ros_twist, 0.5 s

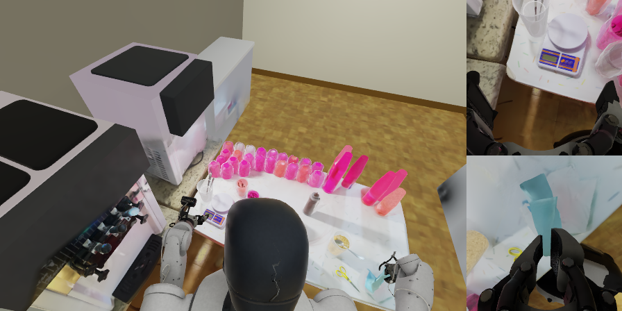R 226 -699 128, 16 -16 -97, -94 -33 -10, 9. L 455 247 271, 80 -12 -59, -16 -99 -1, 121. Camera -77 49 1285, 68 1 -73, 3 -100 1

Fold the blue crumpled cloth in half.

right_twist: {linear: {x: 0.003, y: 0.004, z: 0.001}, angular: {x: 0.02, y: -0.02, z: -0.04}}
right_gripper: {position: 0.000}
left_twist: {linear: {x: 0.000, y: 0.000, z: 0.000}, angular: {x: 0.00, y: 0.00, z: 0.00}}
left_gripper: {position: 0.121}
